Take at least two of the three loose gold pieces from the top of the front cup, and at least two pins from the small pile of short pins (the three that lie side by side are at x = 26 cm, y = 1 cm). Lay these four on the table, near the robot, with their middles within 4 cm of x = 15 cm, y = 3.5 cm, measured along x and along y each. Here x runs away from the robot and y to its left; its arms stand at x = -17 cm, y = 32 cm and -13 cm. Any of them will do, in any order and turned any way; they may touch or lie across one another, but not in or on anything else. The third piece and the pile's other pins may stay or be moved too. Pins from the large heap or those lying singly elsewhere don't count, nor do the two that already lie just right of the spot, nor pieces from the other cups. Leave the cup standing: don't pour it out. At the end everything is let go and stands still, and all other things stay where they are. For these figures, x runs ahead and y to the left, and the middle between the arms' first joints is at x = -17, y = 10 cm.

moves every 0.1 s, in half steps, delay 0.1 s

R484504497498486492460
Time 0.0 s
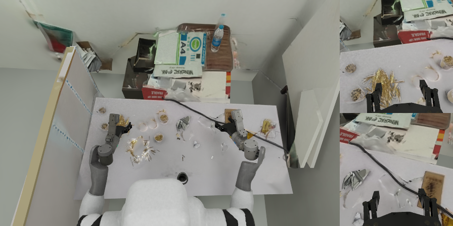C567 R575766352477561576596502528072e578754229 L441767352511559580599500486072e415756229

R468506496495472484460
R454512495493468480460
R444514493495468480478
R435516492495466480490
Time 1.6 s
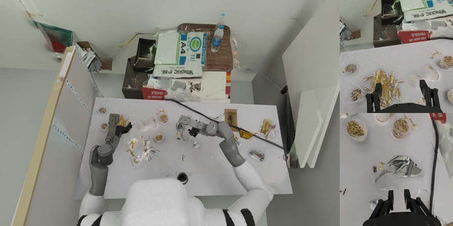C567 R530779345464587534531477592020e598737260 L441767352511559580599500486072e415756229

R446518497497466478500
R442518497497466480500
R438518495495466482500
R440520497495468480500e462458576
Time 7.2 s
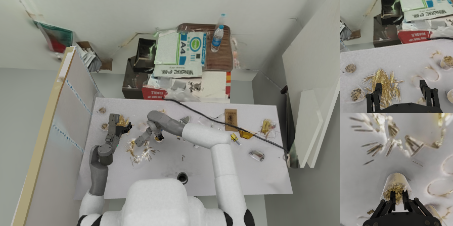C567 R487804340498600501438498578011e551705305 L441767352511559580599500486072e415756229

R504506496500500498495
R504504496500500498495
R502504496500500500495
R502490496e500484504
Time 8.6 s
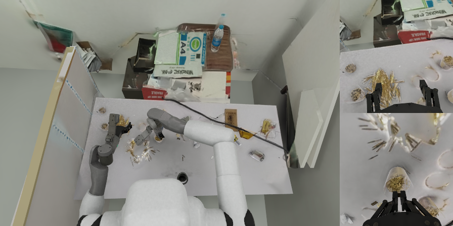C567 R488796339499600500439499579006e554698306 L441767352511559580599500486072e415756229

R541502454
R545504445500504500500
R543506450
R541512450500504498500
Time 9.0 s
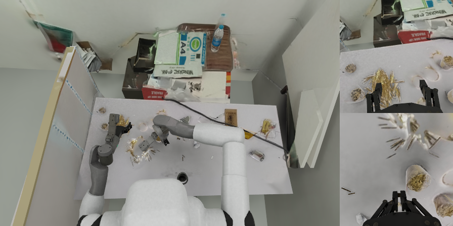C567 R496796330499600500442499581006e564698306 L441767352511559580599500486072e415756229

R545518449502506498500
R541522450
R541530450498502500500
R539536452500504500500
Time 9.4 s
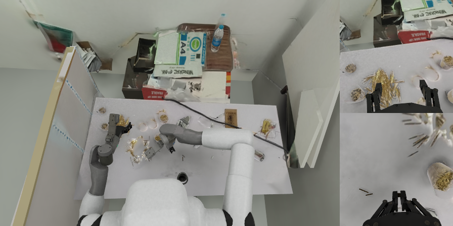C567 R504800321499600501444499583006e573699304 L441767352511559580599500486072e415756229

R538536454
R520522469
R515522481498504500500
R513528485
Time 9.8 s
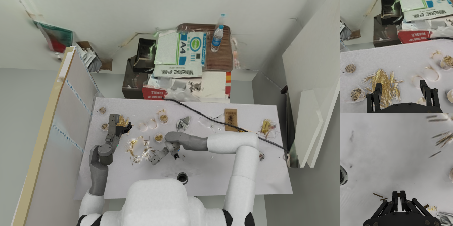C567 R509805314499600501446499584006e578702301 L441767352511559580599500486072e415756229

R515530481500504500500
R513524483
R509518487
R506516494
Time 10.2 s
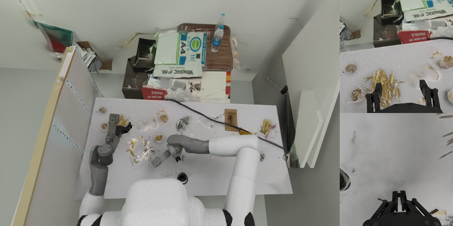C567 R511810311499600501448498585006e580705300 L441767352511559580599500486072e415756229

R504516496
R504516498
R502516498
R502516498
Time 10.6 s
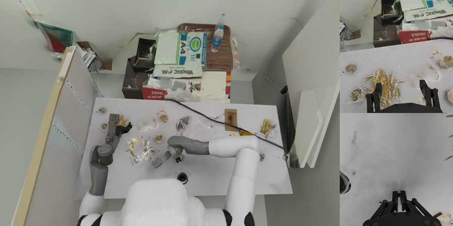C567 R512812310499600501448498586006e580706299 L441767352511559580599500486072e415756229

R502512498
R502508498500500498514
R502506500500500498508
R502506500500500500505
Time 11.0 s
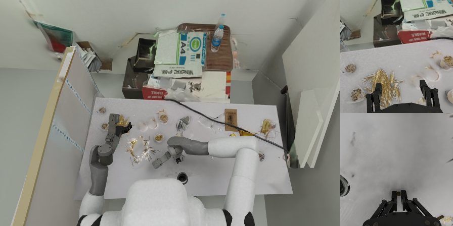C567 R512814310499600501448499586012e580707299 L441767352511559580599500486072e415756229

R502504500
hold
hold
R502494502
R502484504
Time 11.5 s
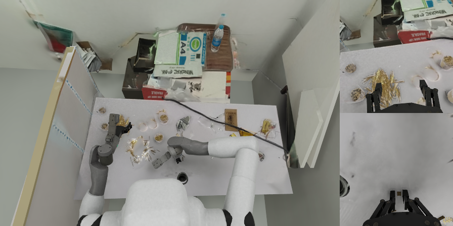C567 R512814310499600501448499586014e580707299 L441767352511559580599500486072e415756229

R503474520500484500515
R504470534500468500515
R509474556502462498510
R512480563502460498500
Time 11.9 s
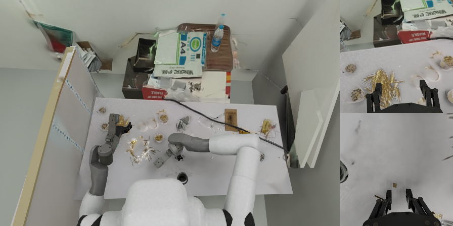C567 R513810314499600500436499577028e579702301 L441767352511559580599500486072e415756229

R514488571502462500500
R516494569502462500500
R516500565502466498500
R511504553502472498500
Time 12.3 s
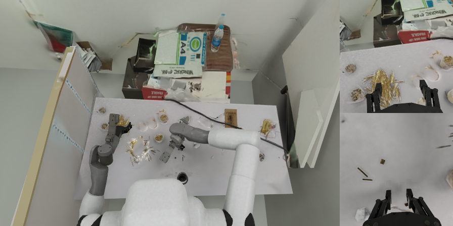C567 R515808327499600500416499555029e577697303 L441767352511559580599500486072e415756229

R508504544502478498500e490508503
R505502526502488500500e498508500
R501504516500490502500
R503506518500488500500
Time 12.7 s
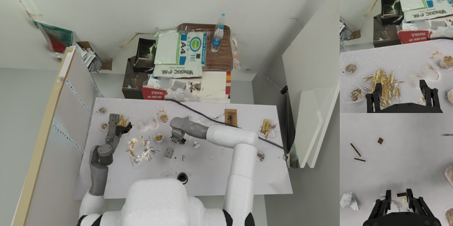C567 R517808334499600501409499543029e574697303 L441767352511559580599500486072e415756229

R505506520500488498500
R501506516500490500500
R503506514500492500500
R503506512500492500500
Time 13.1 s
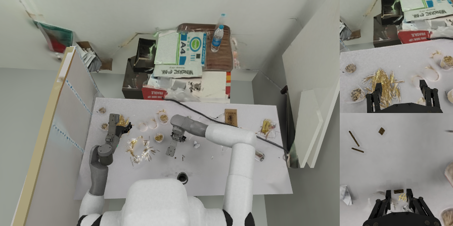C567 R517809338499600501406499535029e573698304 L441767352511559580599500486072e415756229

R503506512500492500500
R503506512500492500500
R502504508
hold
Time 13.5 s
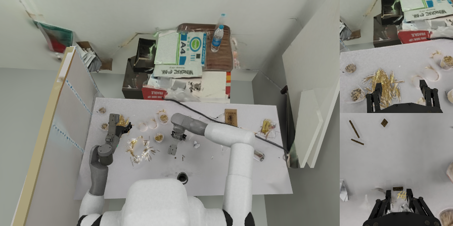C567 R518810340499600500405499530029e572698304 L441767352511559580599500486072e415756229

hold
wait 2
R500506500
R500510500
R500512500
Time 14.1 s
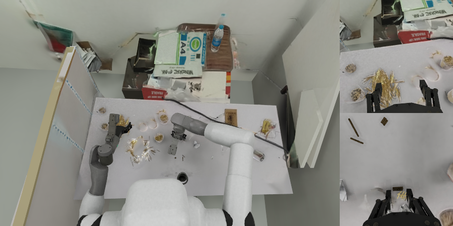C567 R518811340499600501405499530029e571698304 L441767352511559580599500486072e415756229

R500512500
R500512500
R502510498
R502508498
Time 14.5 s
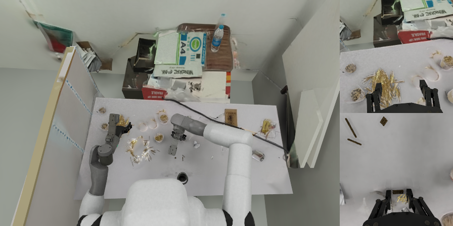C567 R518813340499600500405499530029e570700304 L441767352511559580599500486072e415756229

R500508500
R500508502
R500500500
R500500500
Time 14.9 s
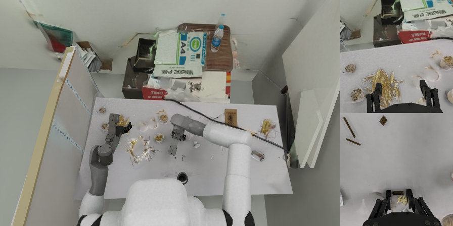C567 R517814341499600501404499530028e570700304 L441767352511559580599500486072e415756229

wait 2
R500502500
R500504500
R500504500500500500494
R500506498500500500494
R502506498500500500488
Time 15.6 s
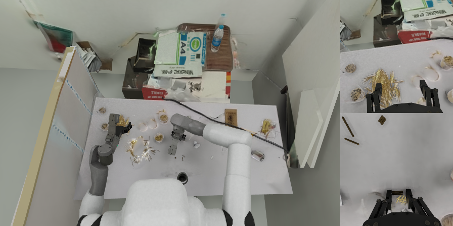C567 R517814341499600501404499529025e569701304 L441767352511559580599500486072e415756229

R502504498500500500488
R502502496500500500489
R504502496500500500490
R502494498500500500494
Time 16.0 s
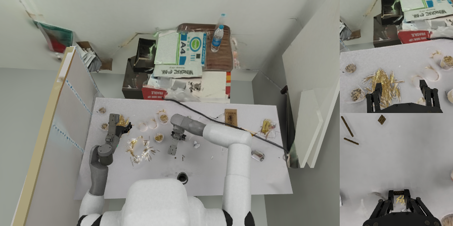C567 R517814341499600501404498529020e570700304 L441767352511559580599500486072e415756229

R502486498498500498494
R502474500500500500494
R498466502500500500504
R498476502
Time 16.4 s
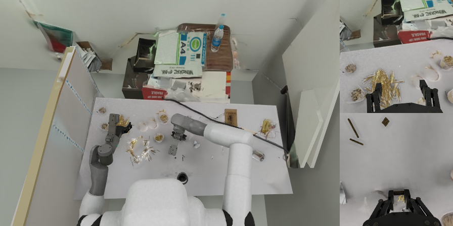C567 R518812340499600500404499529020e571699304 L441767352511559580599500486072e415756229

R494488504
R498494502
R498494502
R496496502
R496496500
R498496500
hold
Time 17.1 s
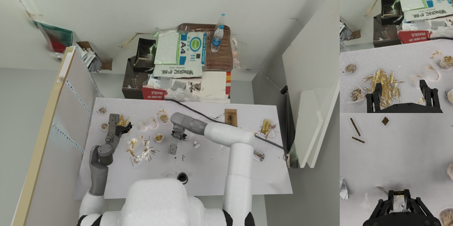C567 R518810340499600500404499530020e571698304 L441767352511559580599500486072e415756229

hold
R493496480
R488492459
R481494439
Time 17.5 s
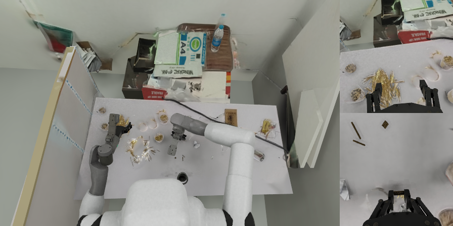C567 R517809338500600500405499530020e572697304 L441767352511559580599500486072e415756229

R480498435
R482500437
R492500464
R494506472e510512495
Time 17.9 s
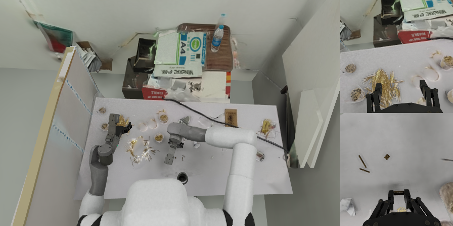C567 R513808326499600500405499530020e574697304 L441767352511559580599500486072e415756229

R494510472e510516495
R490512464
R492508472
R495506480
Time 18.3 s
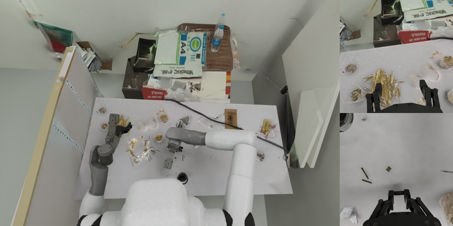C567 R512810321499600500405499530020e575699303 L441767352511559580599500486072e415756229

R497510484
R497514488
R497516490
R500514492
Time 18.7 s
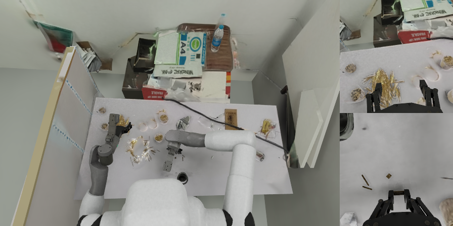C567 R511811319499600500405499530020e574700303 L441767352511559580599500486072e415756229

R500514494
R500510496
R502508498502500502514
R502506500502500502509
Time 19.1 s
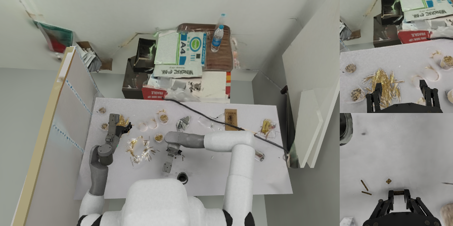C567 R510813318499600500404499530021e574701303 L441767352511559580599500486072e415756229

R504504496500500500505
R502504498
hold
hold
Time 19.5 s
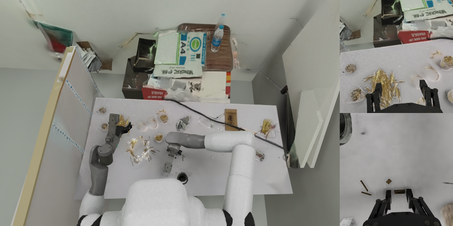C567 R510813318498600501404498530028e574701303 L441767352511559580599500486072e415756229

hold
R500488500
R500474500
R498452502
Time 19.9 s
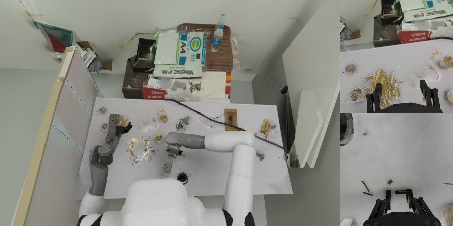C567 R511812317499600501404499529028e575700303 L441767352511559580599500486072e415756229

R498440504
R496426504
R498420502
R496448504
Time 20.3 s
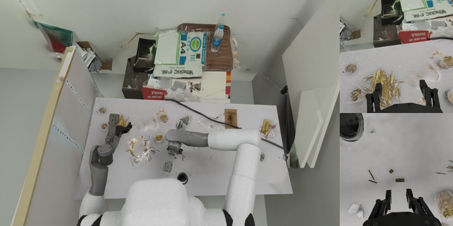C567 R511800317499600500405499530028e578695303 L441767352511559580599500486072e415756229

R498480504
hold
hold
hold
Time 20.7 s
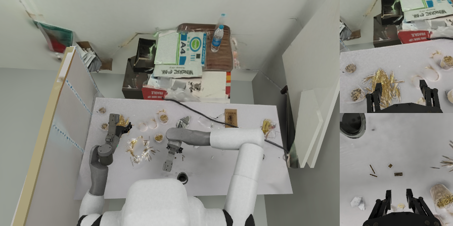C567 R511796317498600501404498529028e579692303 L441767352511559580599500486072e415756229

hold
hold
hold
hold
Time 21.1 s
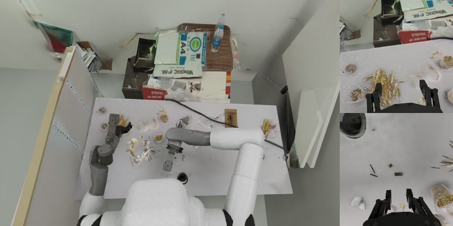C567 R511796317498600501404498530028e579692302 L441767352511559580599500486072e415756229

hold
hold
hold
hold
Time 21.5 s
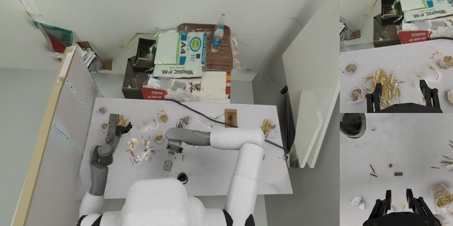C567 R511796317498600501404498530028e579691302 L441767352511559580599500486072e415756229

hold
hold
hold
hold
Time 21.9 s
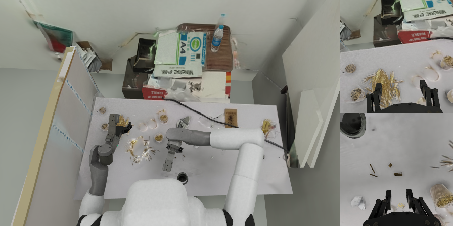C567 R511796317498600501404498530028e579691302 L441767352511559580599500486072e415756229

done
